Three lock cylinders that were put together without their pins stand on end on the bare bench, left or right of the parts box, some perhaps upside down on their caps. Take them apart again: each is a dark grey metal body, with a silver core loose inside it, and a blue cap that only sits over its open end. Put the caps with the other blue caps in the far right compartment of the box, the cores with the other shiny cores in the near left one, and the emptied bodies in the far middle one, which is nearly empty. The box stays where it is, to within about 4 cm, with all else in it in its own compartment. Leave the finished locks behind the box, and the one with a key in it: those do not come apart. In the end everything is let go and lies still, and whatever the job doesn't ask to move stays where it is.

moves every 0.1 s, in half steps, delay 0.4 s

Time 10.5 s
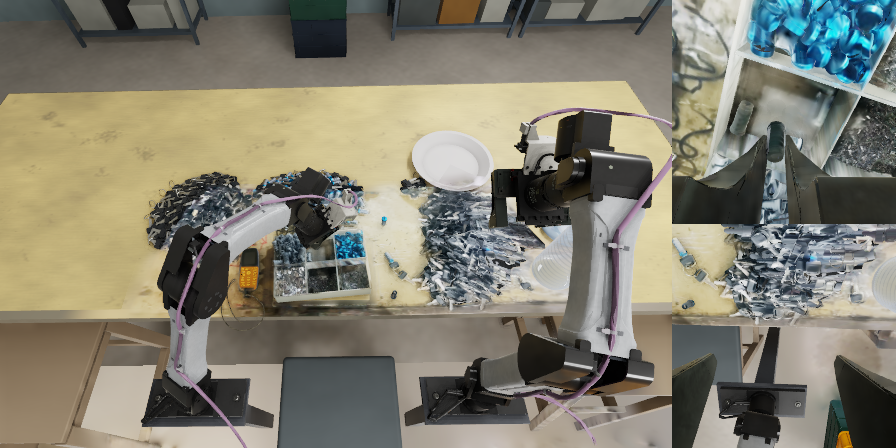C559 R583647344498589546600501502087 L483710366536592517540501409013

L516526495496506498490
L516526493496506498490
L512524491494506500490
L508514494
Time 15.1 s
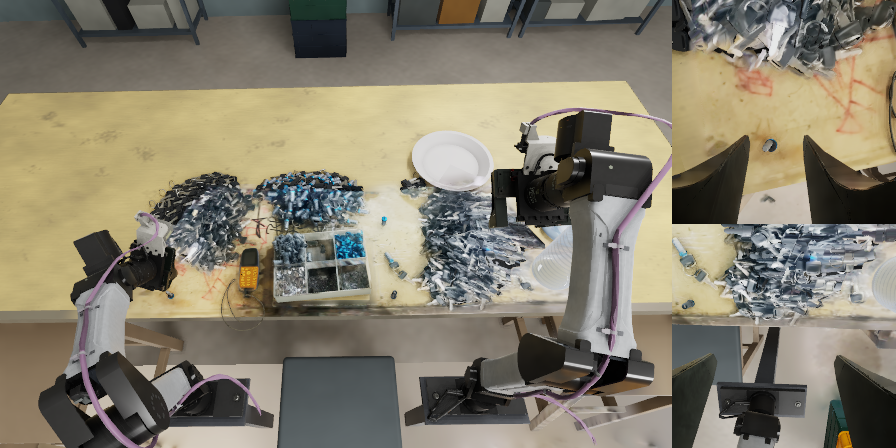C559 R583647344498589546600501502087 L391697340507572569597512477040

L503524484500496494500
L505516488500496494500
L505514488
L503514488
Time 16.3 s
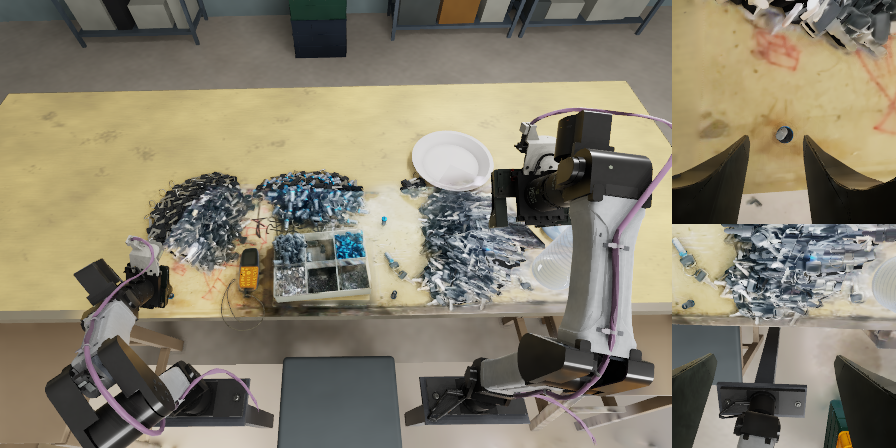C559 R583647344498589546600501502087 L385709335500570572599511489040

L500516502494500496500
L500536502487500489500
L500550502481500485500
L498548506481500485500
L491524513490500493500
L487506517
L487494519
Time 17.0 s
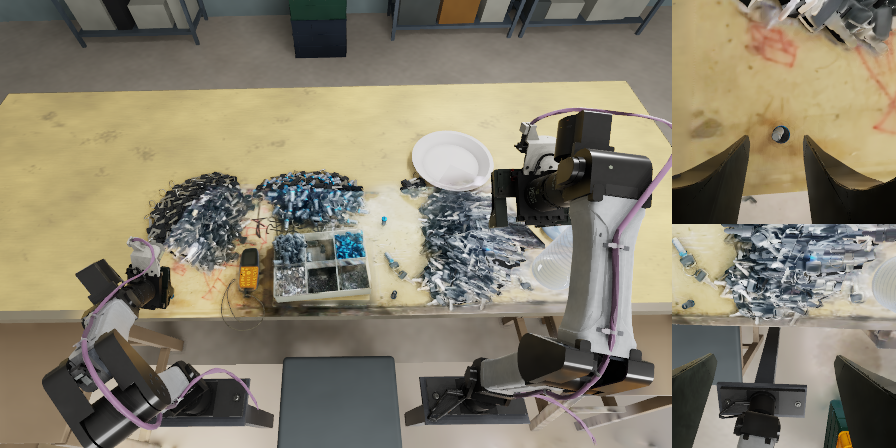C559 R583647344498589546600501502087 L385713334503573568599506489040

L487490517
L487490517
L487490517
L487490517
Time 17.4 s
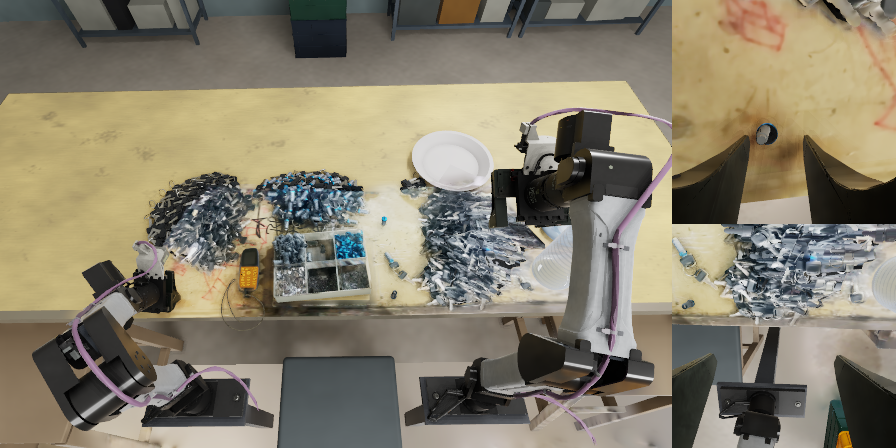C559 R583647344498589546600501502087 L386719333508577563599499490040

L491494513
L496498506
hold
hold
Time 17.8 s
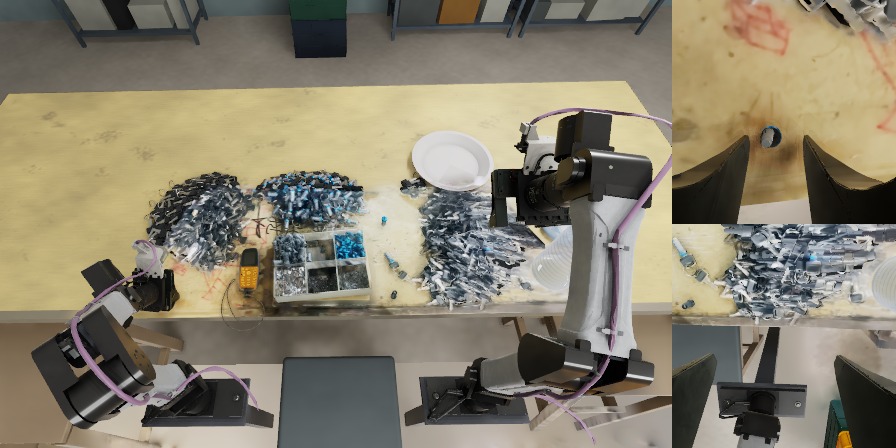C559 R583647344498589546600501502087 L386719334507577563599499490040

hold
hold
hold
hold
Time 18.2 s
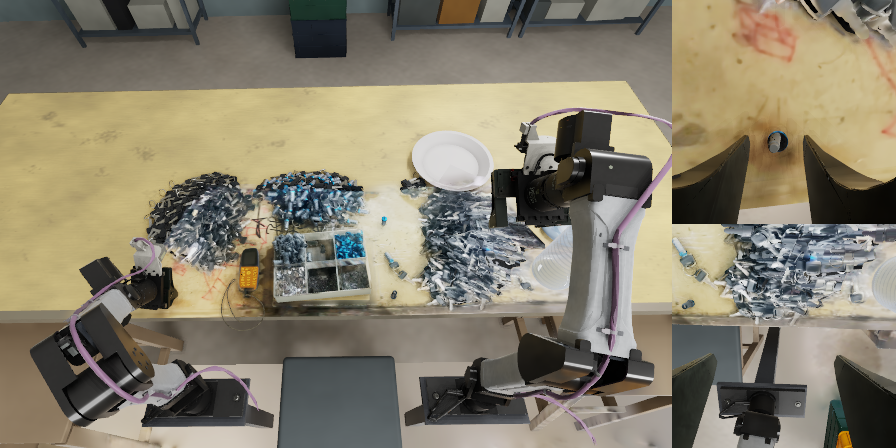C559 R583647344498589546600501502087 L385718335507577564599500490040

L500500500500502498460
L500500500500502498460
L502500500500500498483
L504500500500502498494
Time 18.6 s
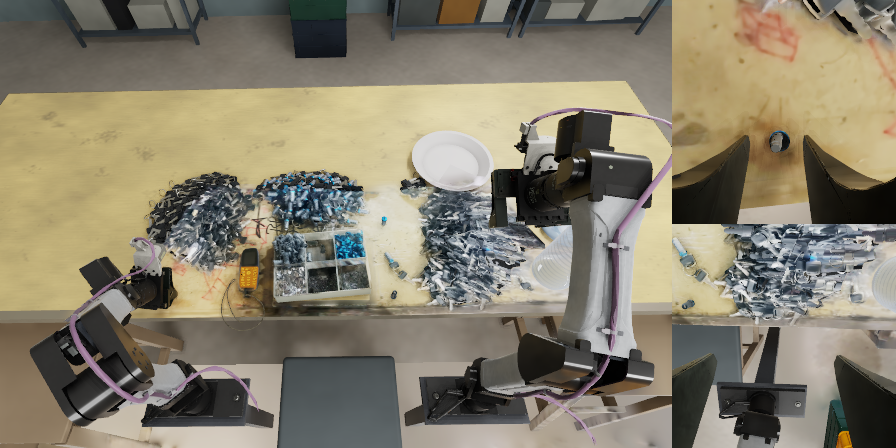C559 R583647344498589546600501502087 L384718335506577564599500490040

L504500498500500498494
L504500498500500498494
L504492498502500502494
L504486498504500504494
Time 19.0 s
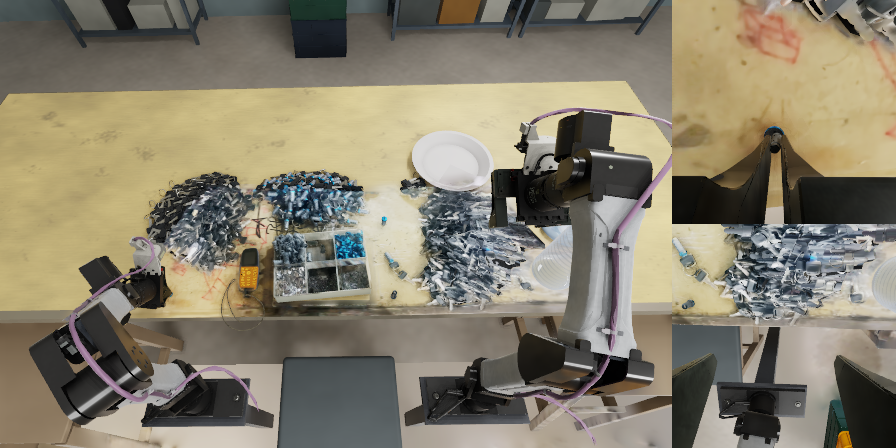C559 R583647344498589546600501502087 L384718336506577563599500490007

L502470498510500507494
L504458498515500511494
L506454496517500513494
L511462489515502511494
L513486485506500506494
L515502485
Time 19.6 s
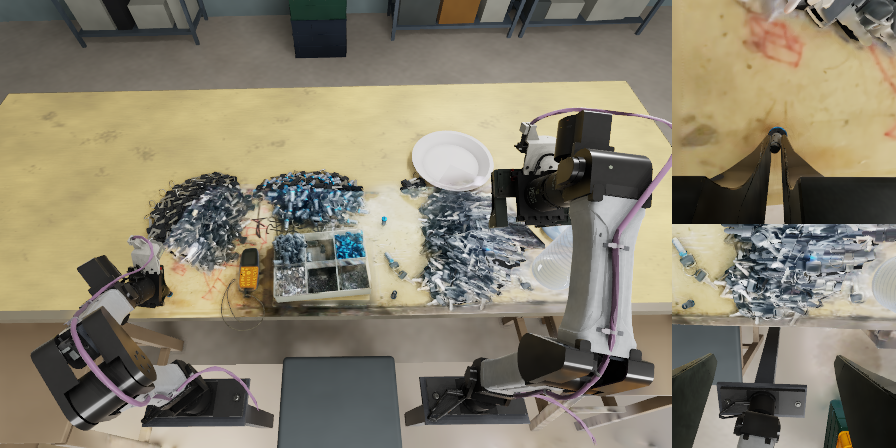C559 R583647344498589546600501502087 L383715336504575566599504490007

L515514485
L513516485
L513514485
L513514485
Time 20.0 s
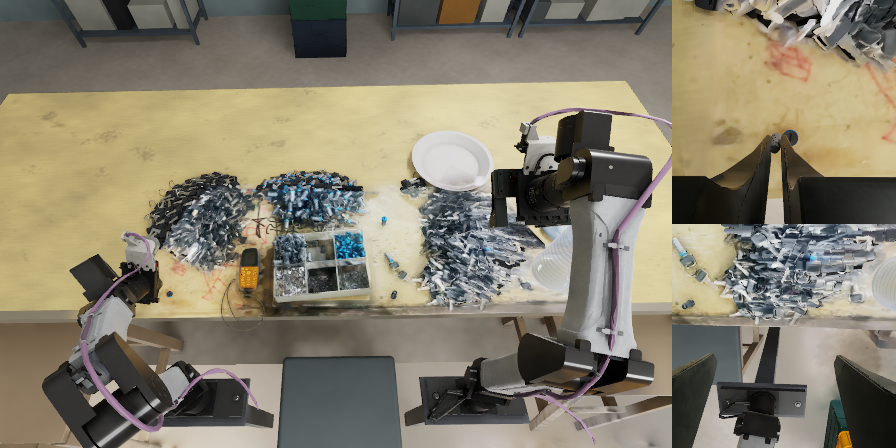C559 R583647344498589546600501502087 L383707337499569573599512491007

L509510489
L504506496
L502504498
hold
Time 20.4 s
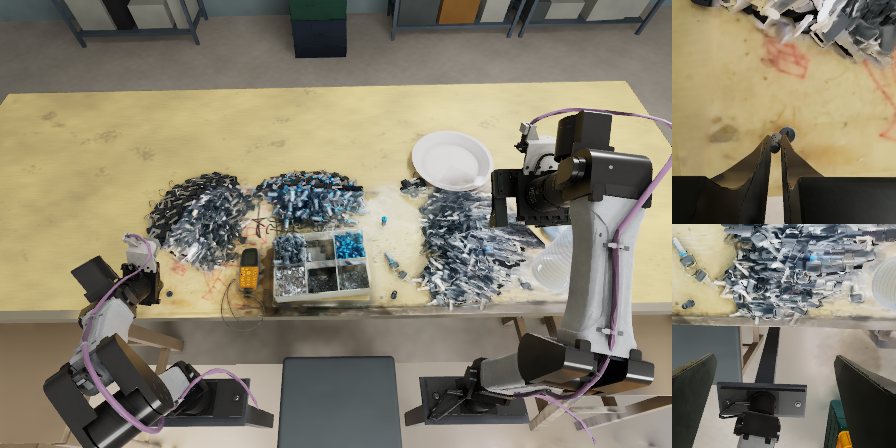C559 R583647344498589546600501502087 L383708336499569572599511490007

hold
hold
hold
L518490501498504500494
